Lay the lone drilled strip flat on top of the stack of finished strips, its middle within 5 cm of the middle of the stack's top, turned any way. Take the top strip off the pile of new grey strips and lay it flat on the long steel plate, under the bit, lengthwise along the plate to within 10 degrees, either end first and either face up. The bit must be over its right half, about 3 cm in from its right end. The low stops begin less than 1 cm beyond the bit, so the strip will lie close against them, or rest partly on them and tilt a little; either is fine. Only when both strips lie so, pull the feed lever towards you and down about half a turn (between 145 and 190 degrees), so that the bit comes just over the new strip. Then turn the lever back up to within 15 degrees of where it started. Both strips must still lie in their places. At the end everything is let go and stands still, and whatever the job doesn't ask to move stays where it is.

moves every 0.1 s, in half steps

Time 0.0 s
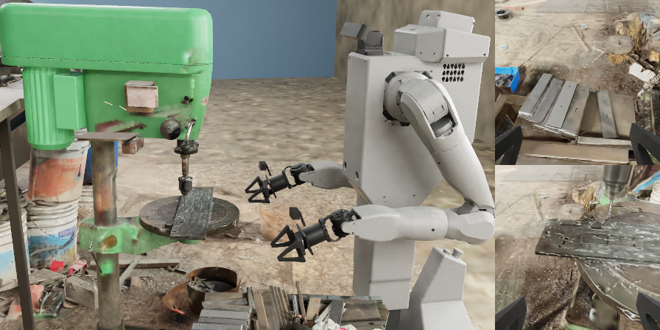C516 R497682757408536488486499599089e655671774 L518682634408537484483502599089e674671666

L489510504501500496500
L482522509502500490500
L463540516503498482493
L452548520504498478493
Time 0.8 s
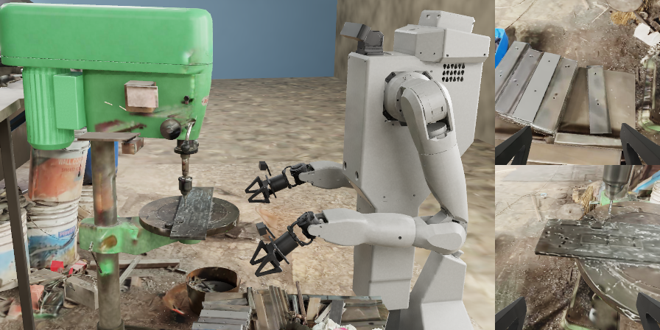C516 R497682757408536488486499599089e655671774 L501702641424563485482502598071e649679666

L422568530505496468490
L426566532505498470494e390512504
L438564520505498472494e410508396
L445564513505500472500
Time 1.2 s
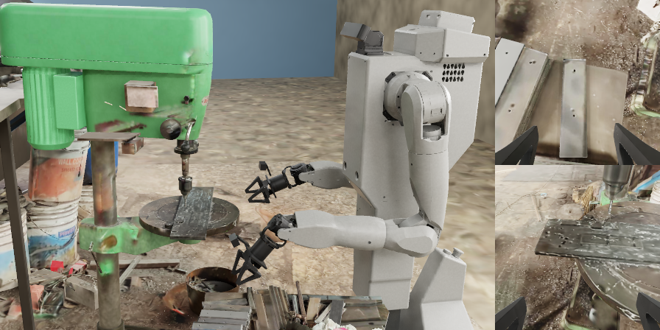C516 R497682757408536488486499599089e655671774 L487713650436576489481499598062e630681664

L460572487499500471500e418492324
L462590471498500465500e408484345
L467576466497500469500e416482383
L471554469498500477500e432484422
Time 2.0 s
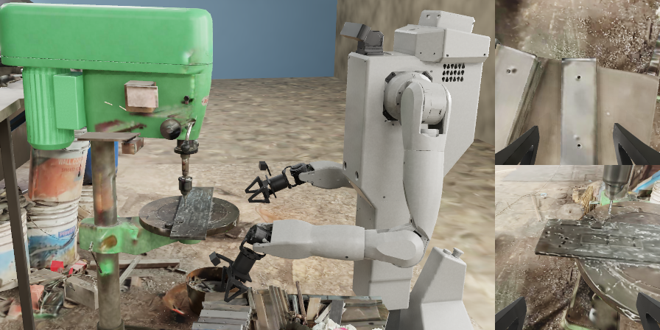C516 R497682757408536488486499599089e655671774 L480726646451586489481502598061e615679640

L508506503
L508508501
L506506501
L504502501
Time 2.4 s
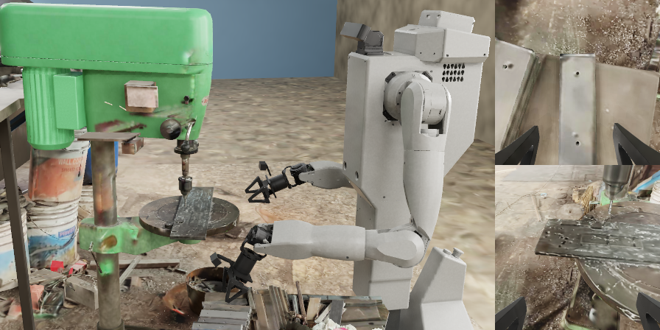C516 R497682757408536488486499599089e655671774 L481727646451587489481502598061e615679640

hold
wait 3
L496510499
L494520501
L494524501
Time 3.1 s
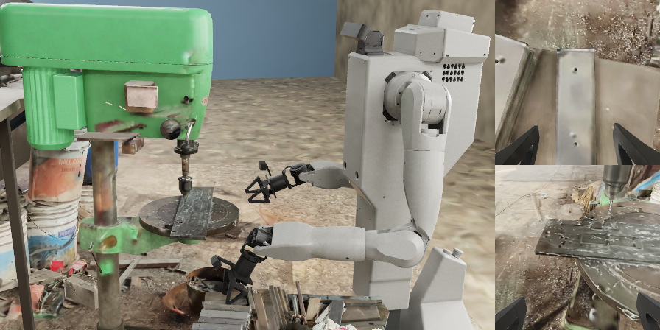C516 R497682757408536488486499599089e655671774 L481730647452587489481502598061e615679639

L494520501e486490461
L492514497e486488453
L492512487
L493508483
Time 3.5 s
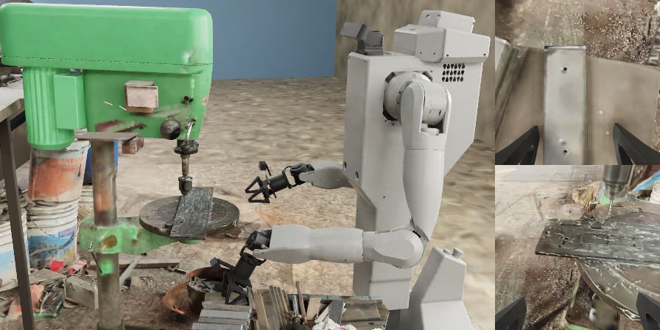C516 R497682757408536488486499599089e655671774 L480732648451587490482501598061e613677634

L500508490
L500500500500500500500
L500500500
hold
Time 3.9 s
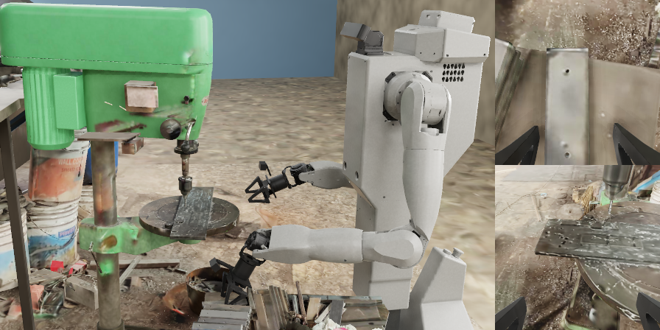C516 R497682757408536488486499599089e655671774 L480732648451587490482501598061e613677634

hold
L500502498
L500504498
L500504498500500500460
L500502498500500500460e497494481
L500502498500500500472e497494483
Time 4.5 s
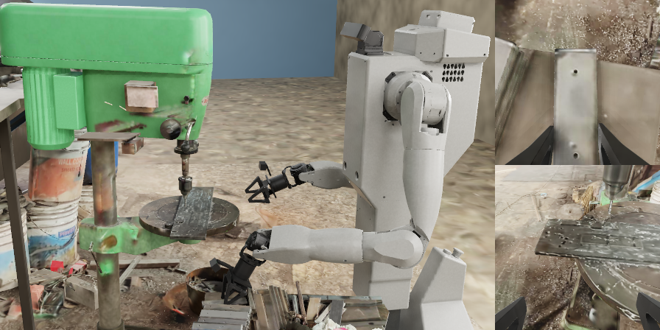C516 R497682757408536488486499599089e655671774 L480732648450586489481502598036e613677633

L500502500500502498484
L498500498500500500484
L502502500500500500484
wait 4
L500484502
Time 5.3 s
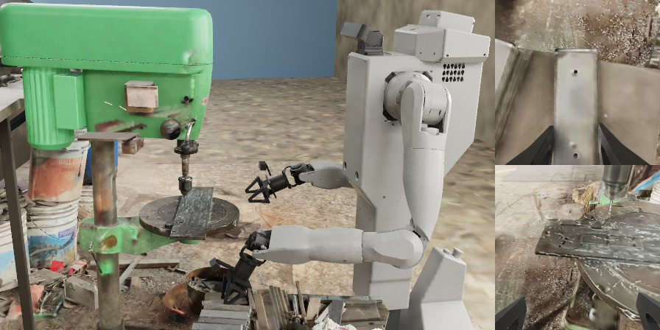C516 R497682757408536488486499599089e655671774 L480732648451586490482501598036e613677632

L498468502499500504490
L500440500499500506490
L494414499498500510490e506494475
L494418461497508508490e501476423
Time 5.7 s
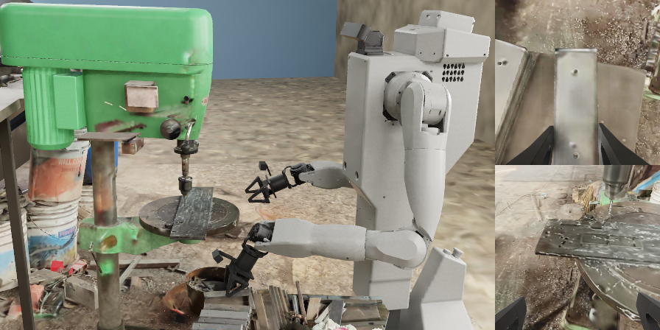C516 R497682757408536488486499599089e655671774 L481723649449586491483500598036e615676629

L490432423497518506490
L491462383494526501490
L491478359492526499490e485412331
L491488373494526497490e478402338
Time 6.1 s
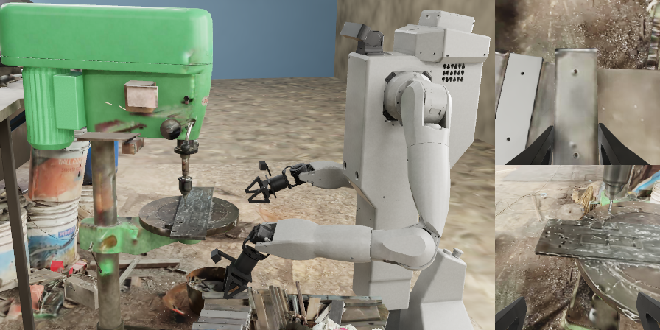C516 R497682757408536488486499599089e655671774 L481719634449586497496501600036e614667609

L493494383499528496490e477396348
L492492391498522498490e477404372
L488486399496518499490e477412393
L487480419494510501490e484438428
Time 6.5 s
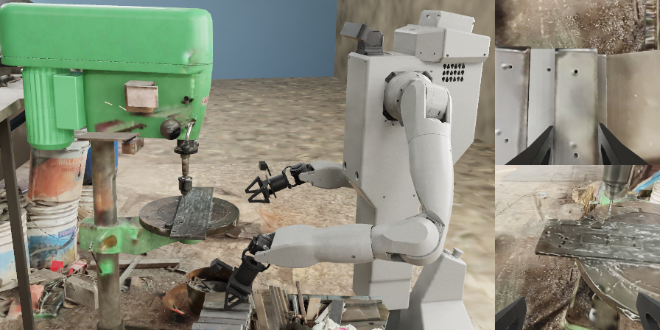C516 R497682757408536488486499599089e655671774 L482722623452588504509500600036e612656592

L485474447493502503490e490468464
L485478483
L490488513
L494490513
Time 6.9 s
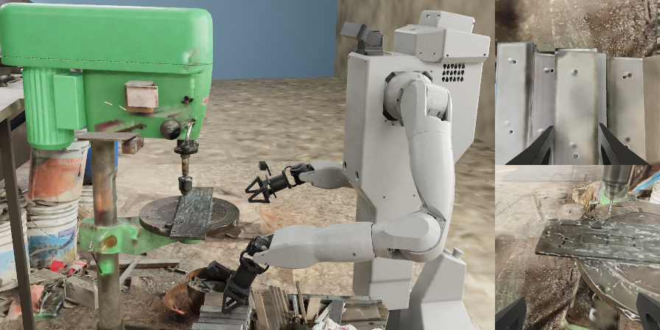C516 R497682757408536488486499599089e655671774 L481720617452588502509503600036e611652588

L492488509
L491488507
L493490503
L494492501
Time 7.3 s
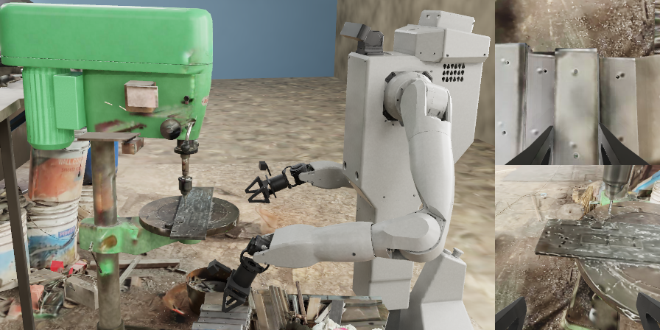C516 R497682757408536488486499599089e655671774 L481720618451587502510503600036e611652588

L496494501
L496496499
hold
hold
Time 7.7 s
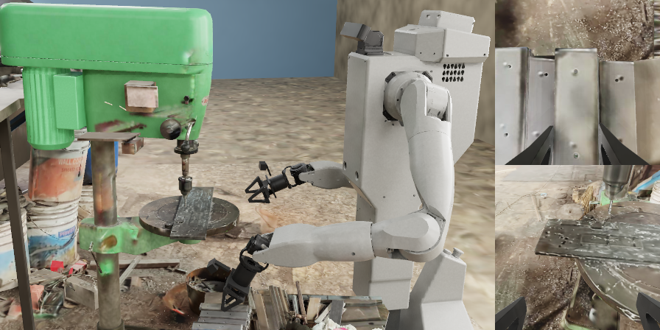C516 R497682757408536488486499599089e655671774 L480719618451587502509503600036e610652588

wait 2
L496510497
L492520497
L493524495
L499526496e486484488
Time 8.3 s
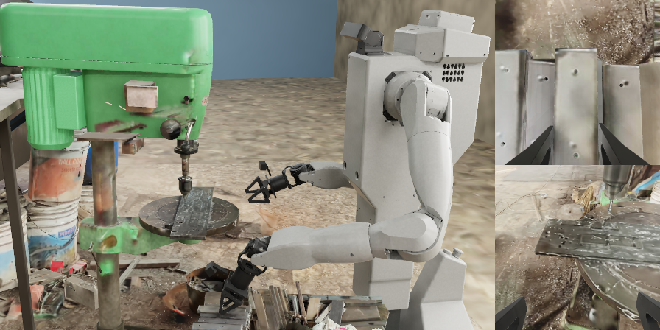C516 R497682757408536488486499599089e655671774 L479722618450587503509502600036e609652589

L502524498e487480484
L499516494
L497504483
L502506488
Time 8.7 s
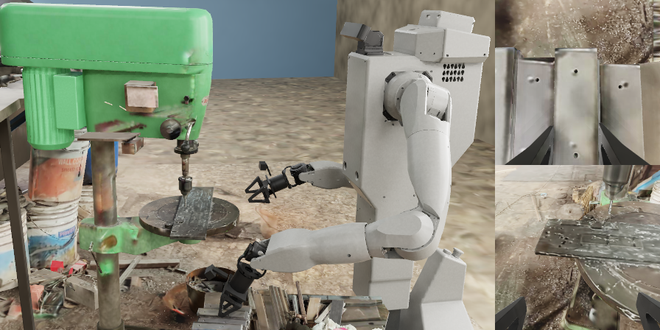C516 R497682757408536488486499599089e655671774 L479724619450587504510501600036e607650588

L505506493498498500518
L505506495498498500518
L505506495500500498516
L506506499
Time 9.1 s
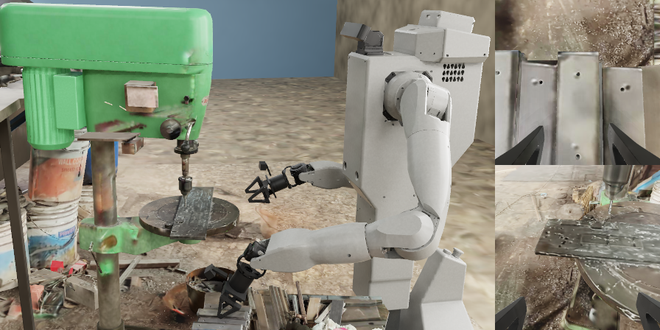C516 R497682757408536488486499599089e655671774 L478724618450586503509501600053e607650588

L505506497
L505504497
L502504498
L502504498
hold
